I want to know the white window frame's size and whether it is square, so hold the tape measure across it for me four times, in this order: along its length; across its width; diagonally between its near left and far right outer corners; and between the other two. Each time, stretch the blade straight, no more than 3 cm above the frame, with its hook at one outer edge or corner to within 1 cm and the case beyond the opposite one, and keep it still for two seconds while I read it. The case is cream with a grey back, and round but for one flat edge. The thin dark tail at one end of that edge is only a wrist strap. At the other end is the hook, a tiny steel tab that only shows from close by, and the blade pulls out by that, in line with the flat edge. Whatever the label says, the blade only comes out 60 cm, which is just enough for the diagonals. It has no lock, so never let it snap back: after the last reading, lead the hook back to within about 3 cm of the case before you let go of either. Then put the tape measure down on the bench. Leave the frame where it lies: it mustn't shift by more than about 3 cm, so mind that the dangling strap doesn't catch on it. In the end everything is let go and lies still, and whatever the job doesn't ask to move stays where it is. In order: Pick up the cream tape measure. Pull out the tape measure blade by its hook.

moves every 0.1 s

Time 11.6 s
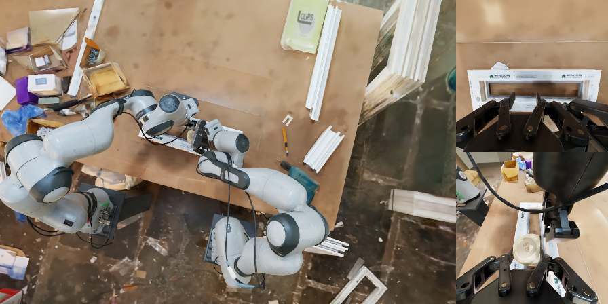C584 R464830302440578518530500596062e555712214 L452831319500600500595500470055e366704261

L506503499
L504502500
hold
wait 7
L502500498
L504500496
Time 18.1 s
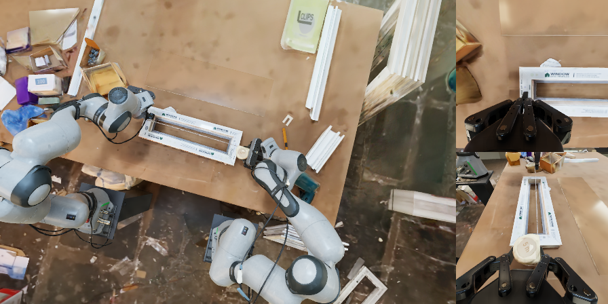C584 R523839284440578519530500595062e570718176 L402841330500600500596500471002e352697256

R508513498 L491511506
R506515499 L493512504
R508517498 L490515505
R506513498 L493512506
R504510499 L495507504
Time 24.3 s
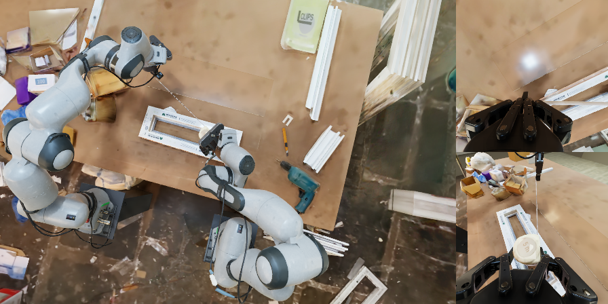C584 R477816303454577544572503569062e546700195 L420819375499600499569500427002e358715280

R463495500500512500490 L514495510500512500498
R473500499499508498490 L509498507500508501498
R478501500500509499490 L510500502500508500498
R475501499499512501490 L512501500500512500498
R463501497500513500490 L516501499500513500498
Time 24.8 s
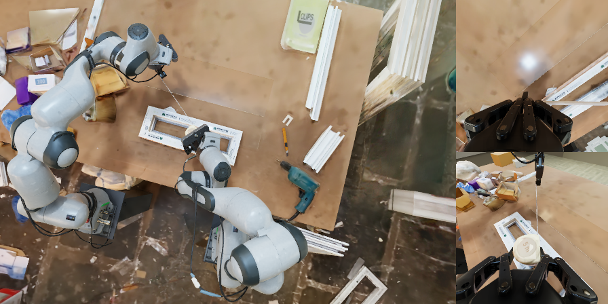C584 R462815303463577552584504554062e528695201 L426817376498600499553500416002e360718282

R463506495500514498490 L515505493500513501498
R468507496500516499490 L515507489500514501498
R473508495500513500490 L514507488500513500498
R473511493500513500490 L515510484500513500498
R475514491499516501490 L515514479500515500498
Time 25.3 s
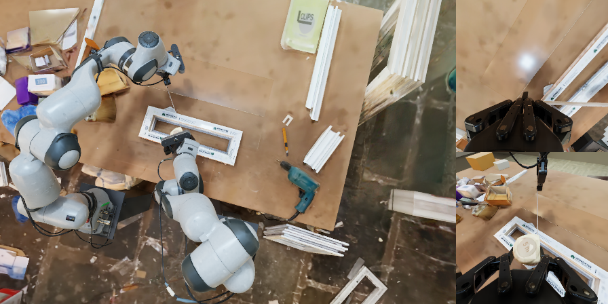C584 R445818301476577559595505531062e496693200 L433821369496600498531499405002e362719281

R479513490500513499490 L515513480501512500498
R481515489500512499490 L513513480501511500498
R485516490500512500490 L512515479501512500498
R485520488500513500490 L516520474500513500498
R485521486500513500490 L516520474501512500498
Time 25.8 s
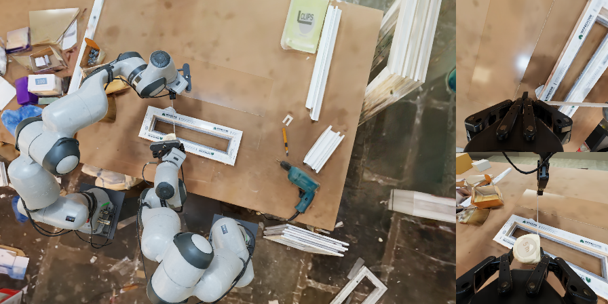C584 R435826296490577562599506509062e469700188 L440829356495600499509499400002e364717279

R488521486500512500490 L514520476501511500498
R492522486500512500490 L515521476501512499498
R495514491501508500490 L511513485500508500498
R495516489501508499490 L511515486500507500498
R498519487499510500490 L514519484500509500498
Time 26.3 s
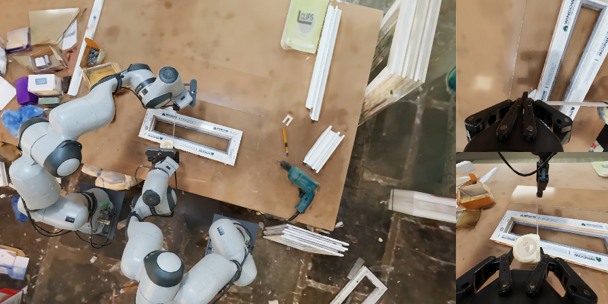C584 R431835290500578563599506492062e453713173 L445838346494600500492499400002e366717278

R495523484499510500490 L518524476500510499498
R496517487501507500490 L514516484501507499498
R501513492501506500490 L510511492501506499498
R501511494500506500490 L510511493500506500498
R499513492500506500490 L512513489500505500498
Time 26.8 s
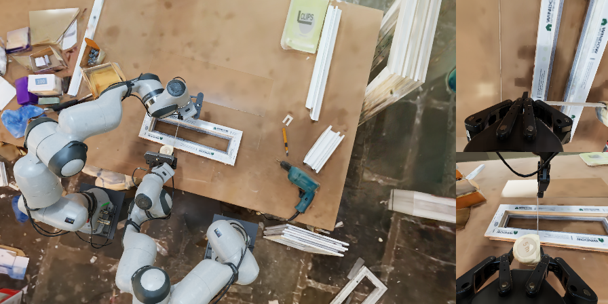C584 R429843285508578562598506480062e445726160 L450846338494600500479499402002e369719278

R500511491501505500490 L511511492500504499498
R501508494500504500490 L508507496501503499498
R501507496 L506506497
R501506497500503500490 L507506496500502500498
R502506496 L507506497500503500498
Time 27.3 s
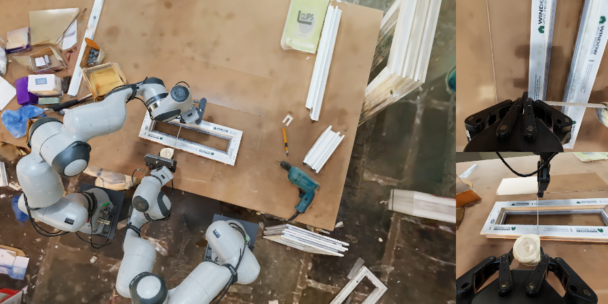C584 R428847283511578562596507474062e443733154 L452849335494600501475499403002e371720279

R501506495501502499490 L507506497500503499498
R502506496500503500490 L507505497
R501504497 L506504498500501499498
R502502499 L504502500
R502501499 L503500501
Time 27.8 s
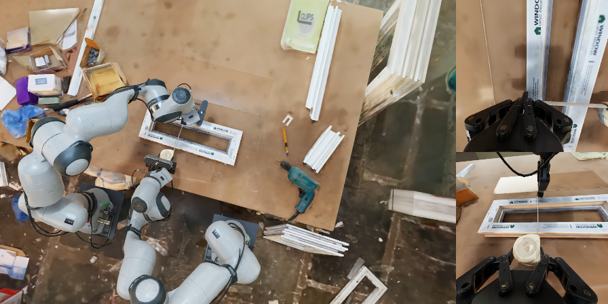C584 R428848282513578562596507472062e442736152 L454851334494600501473499404002e371721279

R502501499 L503500501
R502501499 L503500500
R502501499 L503500501
R502501499 L503500501
hold
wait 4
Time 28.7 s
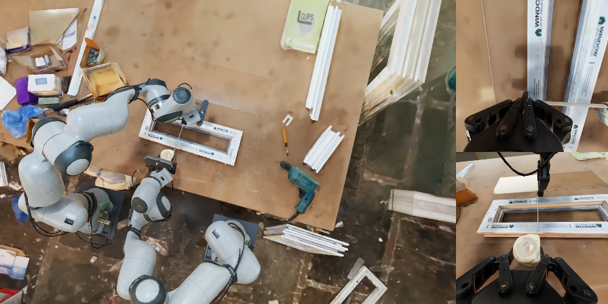C584 R428849282513578562596507472062e443736152 L454851334495600501472499404002e372721279

hold
hold
hold
hold
hold
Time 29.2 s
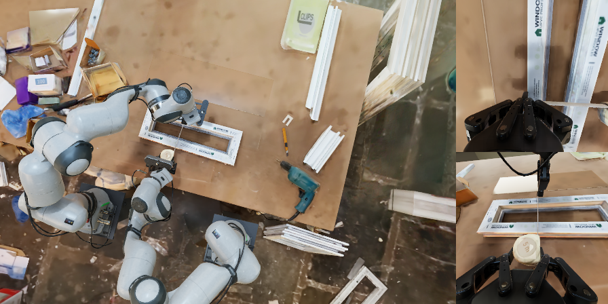C584 R429849282513578562596507472062e443736152 L454851334495600501472499404002e372721279

hold
hold
hold
hold
hold
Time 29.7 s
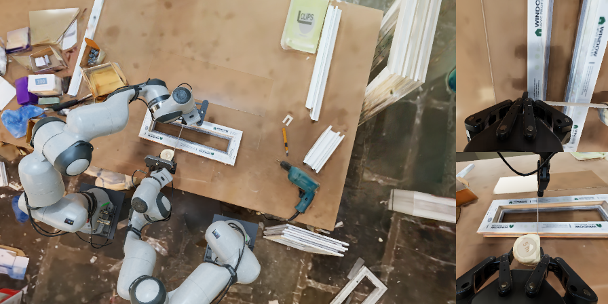C584 R429849282513578562596507472062e443736152 L454851334495600501472499404002e372721279

hold
hold
hold
hold
hold
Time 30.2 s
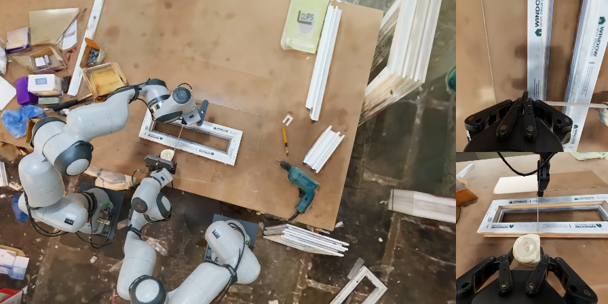C584 R429849282513578562596507472062e443736152 L454851334495600501472499404002e372721279

hold
hold
hold
hold
hold
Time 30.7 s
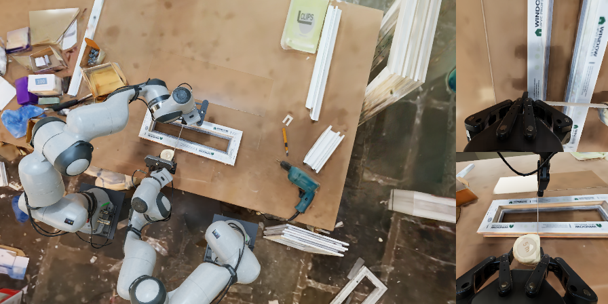C584 R429849282513578562596507472062e443736152 L454851334495600501472499404002e372721279

hold
hold
R500491504500496499490 L492491504501497500498
R500481509500493499490 L484481508501494500498
R501467515500488500490 L474466513500488500498
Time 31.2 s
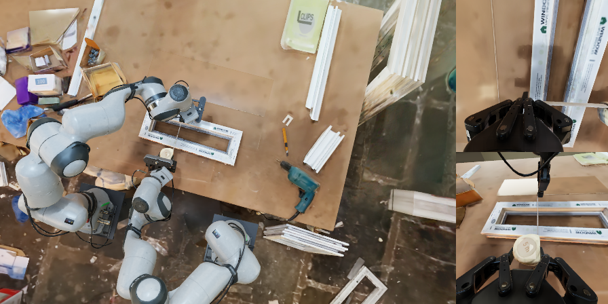C584 R428844284510577563598505479062e445730156 L450846337494600502479500402002e369718277

R501459519499484500490 L470460515500485499498
R506460521499482500490 L471460517500483499498
R508463520499482500490 L473464517500482499498
R513469518499481500490 L478470518499482499498
R516473515499481500490 L481474520499482499498
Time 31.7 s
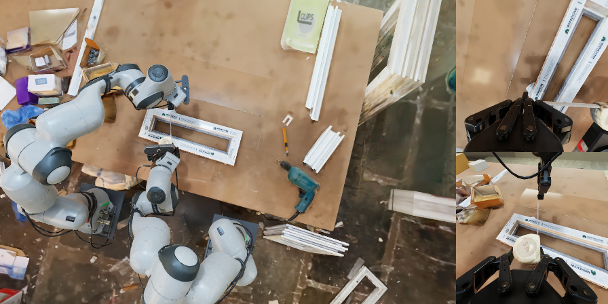C584 R432825294490577563599505511062e467702182 L437827347496600500511500401002e361709272

R522478513500481500490 L485479519500482500498
R525482511500481499490 L487482518500482500498
R530487509500481499490 L488487516500482500498
R532490508499481500490 L488491516500482499498
R535494506500482501490 L490495513500483499498
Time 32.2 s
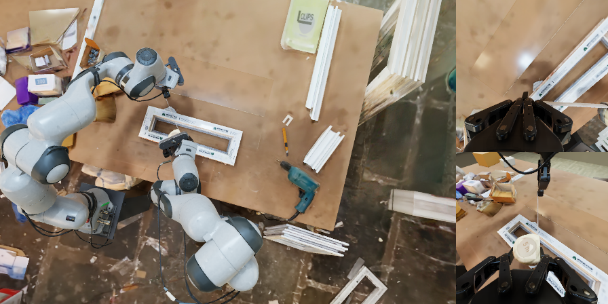C584 R447817300471578556590503543062e504692202 L431819357497600499543500410002e360709272

R537497504500483500490 L491497509500483500498
R525500501500488500490 L493500505500489500498
R524501500500489500490 L494501503500490500498
R527502500501487499490 L492502502500487500498
R532503500500488500490 L491503502501488500498
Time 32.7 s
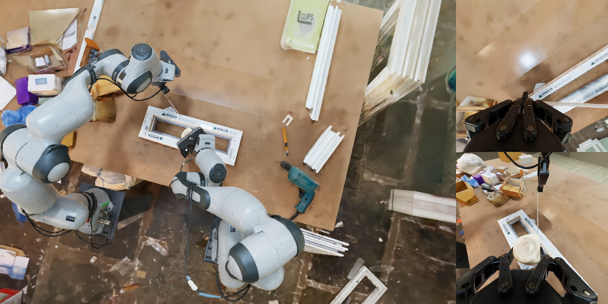C584 R462817301459578548578502563062e532696203 L427819360498600498563500422002e359709272

R532503501499488501490 L491504499501489499498
R531504500500487500490 L490505495500487500498
R533505500500488500490 L488505495500488500498
R534505500500488501490 L489506493501489500498
R533507500500487500490 L488507490501488500498
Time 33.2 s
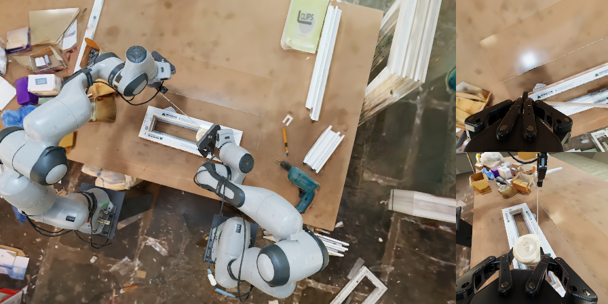C584 R477820300450578538562502578062e550702196 L423821358499600499578500438002e358707270

R535508500500487499490 L487508488500487500498
R536508501500487500490 L487509486500488500498
R536509500500488501490 L486510484501488500498
R537510501500488500490 L485510481501488500498
R523505501501493500490 L489506488501493500498
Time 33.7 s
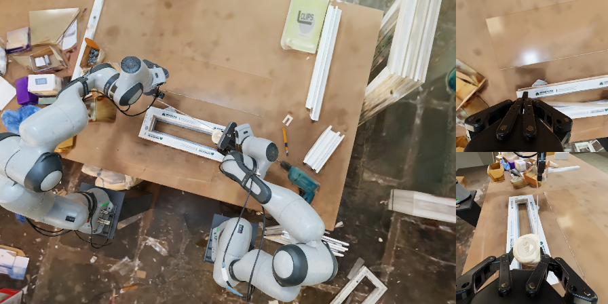C584 R495824301443578527545502589062e560708191 L417825351499600499589500455002e356703265

R522506501500493500490 L488507486500493500498
R526510501501490500490 L487511481500490500498
R539514502500488500490 L483514474500489500498
R525507502500493501490 L489508484501494500498
R521509502500493500490 L487508483501493500498
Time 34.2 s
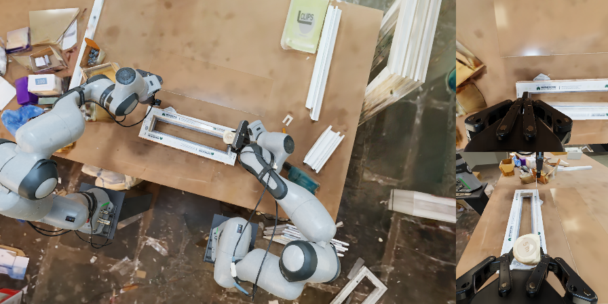C584 R506828301439577519531501595062e565714191 L413829343500600500595500469002e355700259

R525512503501490499490 L484513478500490500498
R538517504500489500490 L479517469500489500498
R536516505500490501490 L481516469501490500498
R531517504500491500490 L481516470501491501498
R530518505500491499490 L480517469501491501498
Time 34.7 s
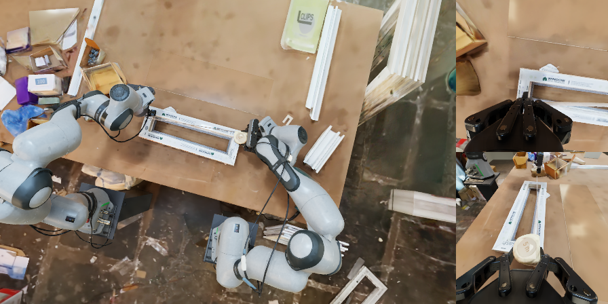C584 R521836302437578508514501599062e571720196 L405837329500600500599500486002e353697253

R520511504500494499490 L486510481500494500498
R518511505500495500490 L485511482500495500498
R520515505500493499490 L482514479500494500498
R526519506500493500490 L477519473500493500498
R519513505500496501490 L484512481500495500498
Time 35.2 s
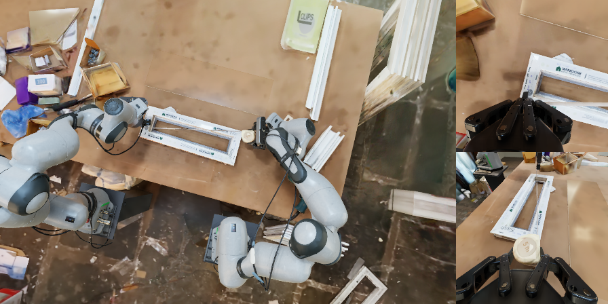C584 R530842305437577502503500600062e574727202 L397844319500600501600500496002e351695250

R513510503500497500490 L487508488500497501498
R511510502500496499490 L487508489500497501498
R512511505500497499490 L485511487500497501498
R511510504 L487509489500497500498
R510507502500498499490 L490506492
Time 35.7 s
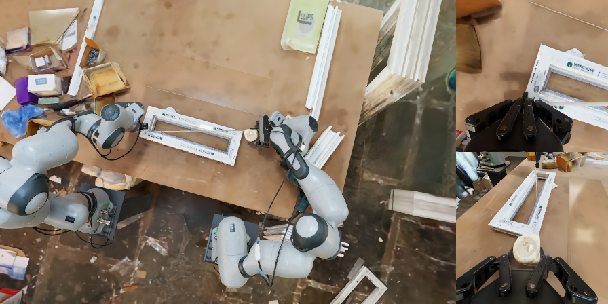C584 R534846307437578499499500600062e576731205 L393848315500600501600500501002e351695250

R509506501 L490505493
R508506502 L491505493500498501498
R508506501500499500490 L491505493
R508506500 L491505493
R508506502500498500490 L491505492500499500498
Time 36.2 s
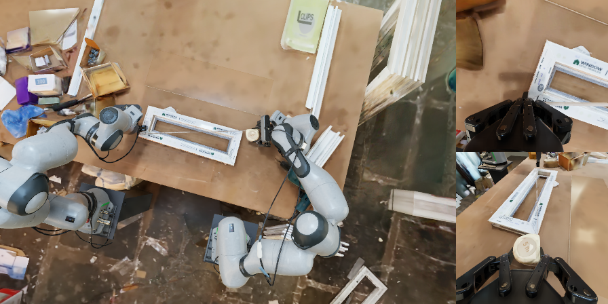C584 R536848308437578498497500600062e577733207 L391850313500600501600500503002e351695250

R506504501 L493503494
R505503500 L495501496
R505502499 L496500498
R505502499 L496501497
R505502499 L496501497
R505502499 L497500498
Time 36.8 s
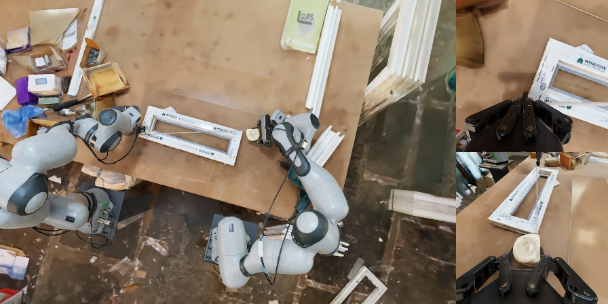C584 R536849308437578497496500600062e577734208 L389850312500600501600500504002e351695249

R503501499 L498500499
hold
hold
hold
hold
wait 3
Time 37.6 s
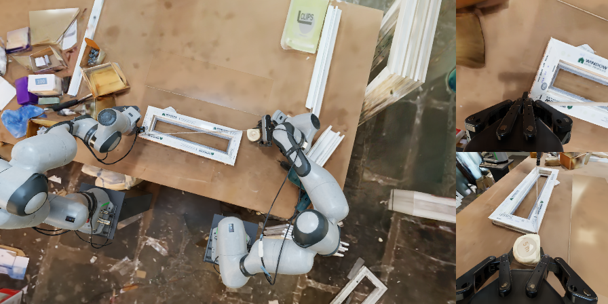C584 R537849308437578497496500600062e577734207 L389850312500600501600500504002e350695249

hold
hold
hold
hold
hold
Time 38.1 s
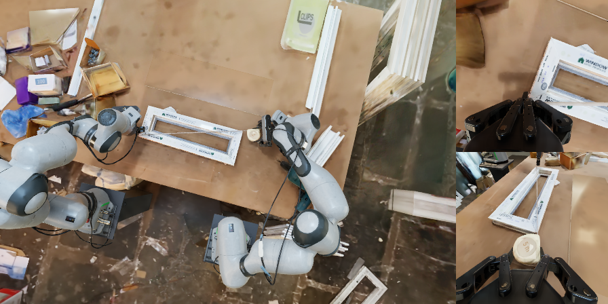C584 R537849308437578497496500600062e577734207 L389850312500600501600500504002e350695249

hold
hold
hold
hold
hold
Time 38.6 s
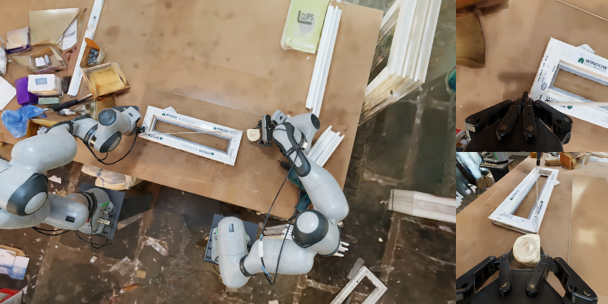C584 R537849308437578497496500600062e577734207 L389850312500600501600500504002e350695249

hold
hold
hold
hold
hold
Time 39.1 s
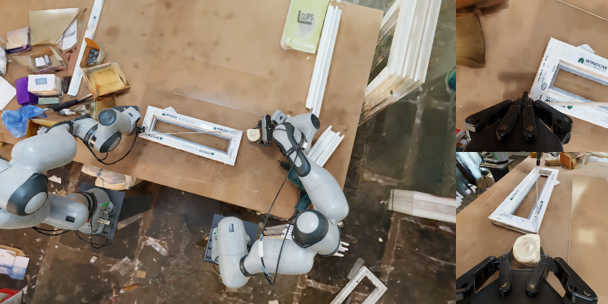C584 R537849308437578497496500600062e577734207 L389851312500600501600500504002e350695249

hold
hold
hold
hold
hold
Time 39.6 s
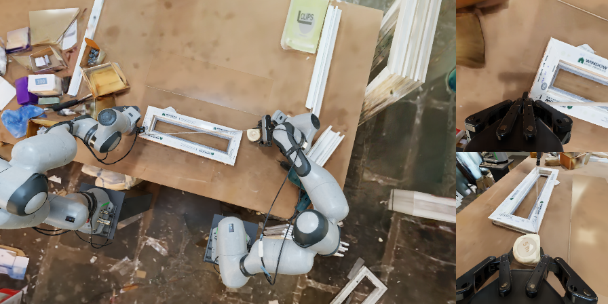C584 R537849308437578497496500600062e577733206 L389851312500600501600500504002e350695249

R497494490499504500490 L503493509499503500498
R494488481498508500490 L505487518498506500498
R490484470498511500490 L508485526496509501498
R489485466497511500490 L509488526495511501498
R488488469497511500490 L509492524495511501498
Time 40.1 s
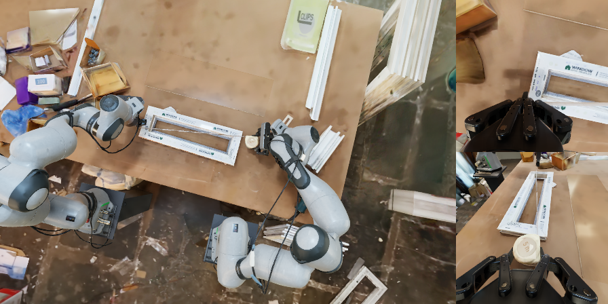C584 R533844296437577503511505599062e574725195 L392845322499600496599500489002e351696252

R489492469496511500490 L509494523495511501498
R488494467496512500490 L509495522496511501498
R489496468496511501490 L509497521496510501498
R490497468496511501490 L507499521496510501498
R489499467496511501490 L507500521495511502498
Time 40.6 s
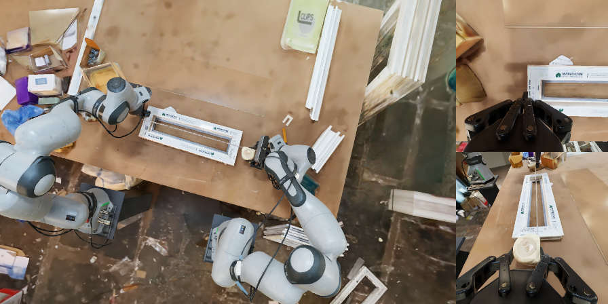C584 R528841281436577510530513595062e568716181 L397844332497599489595500470002e353701262

R489500469496511500490 L508501521496510502498
R488503467496511501490 L508503522496510503498
R489504469496511501490 L507504522497511502498
R490505470497510501490 L507504522497510503498
R493503481498506500490 L504502514498506502498
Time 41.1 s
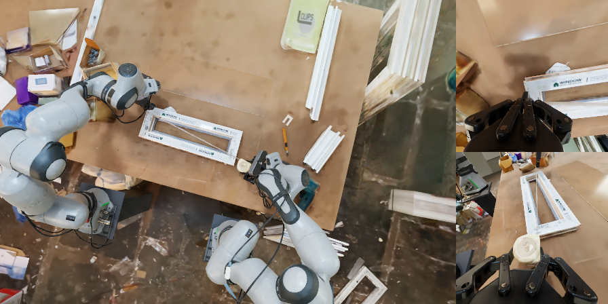C584 R523842266437576517546519587062e561711169 L401846342492598483588500453002e356708272

R494504486498505501490 L503503512499505502498
R495506488498505501490 L502504512499505501498
R494508484498506501490 L502506514499505502498
R496507485499505500490 L502505512499504502498
R497506489499503500490 L501502510500503502498
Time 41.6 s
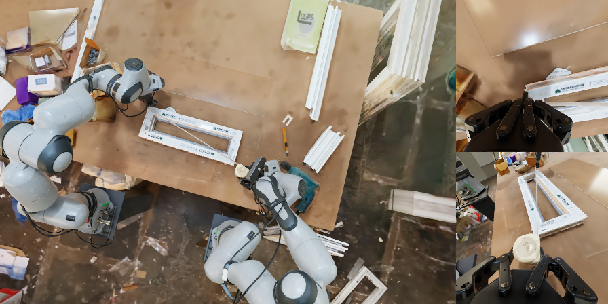C584 R520845261437575520553522582062e559710165 L403849347489598481585499447002e358713277

R497505491499502500490 L500502508500503502498
R497505492498503500490 L500503508500503501498
R498505492499503500490 L501503508500503501498
R497505491499503500490 L500502508
R498504492 L500500507500502502498
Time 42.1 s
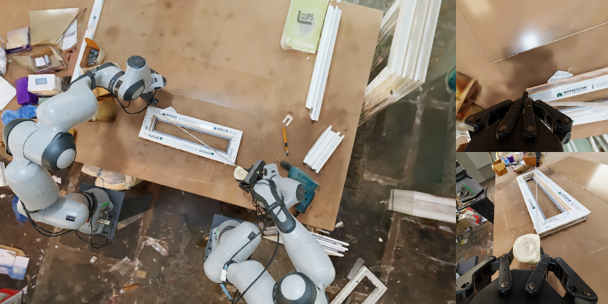C584 R519846258438575522556523580062e558710164 L403850349488597481582499443002e359715280

R499503494 L500500505
R500502497 L500499503
R500502498 L499499503
R500502498 L498499502
R499501498 L499499502
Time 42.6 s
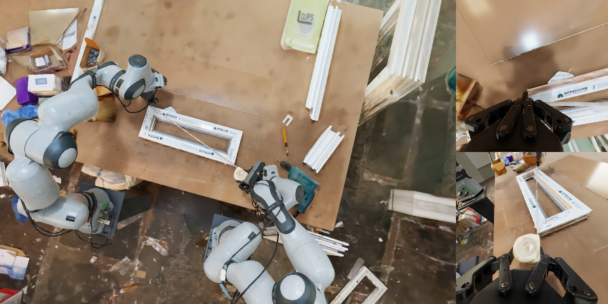C584 R519847257438575522556523579062e557710163 L403850350487597481582500442002e359716280

hold
hold
hold
hold
hold
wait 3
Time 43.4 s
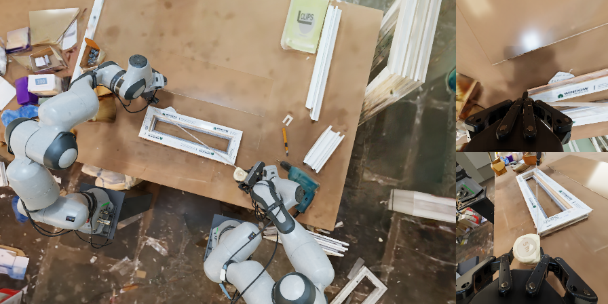C584 R519847257438575522556523579062e557710163 L403850350486597481582500442002e359716280

hold
hold
hold
hold
hold
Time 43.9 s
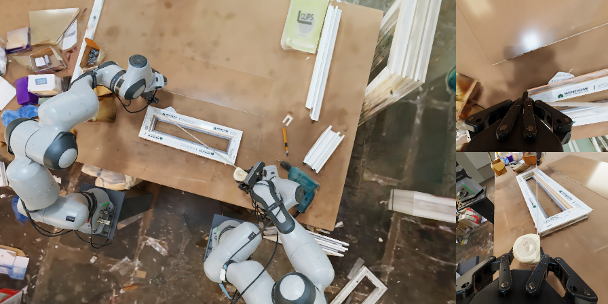C584 R519847256438575522556524579062e557710163 L403850350486597481582500442002e359716280

hold
hold
hold
hold
hold
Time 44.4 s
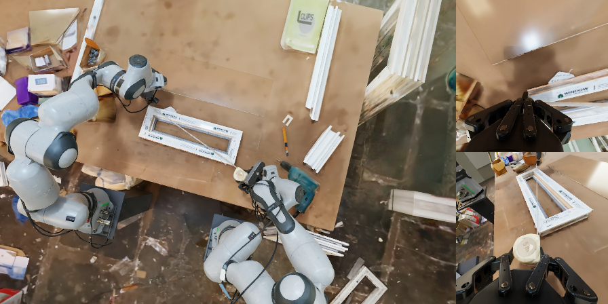C584 R519847256438575522556524579062e557710163 L403850350486597481582500442002e359716280

hold
hold
hold
hold
hold
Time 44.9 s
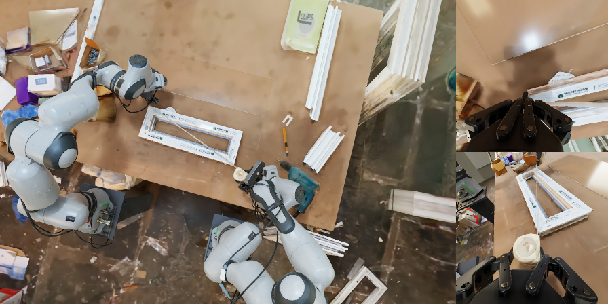C584 R519847256438575522556524579062e557710163 L403850350486597481582500442002e359716280

hold
hold
hold
hold
hold
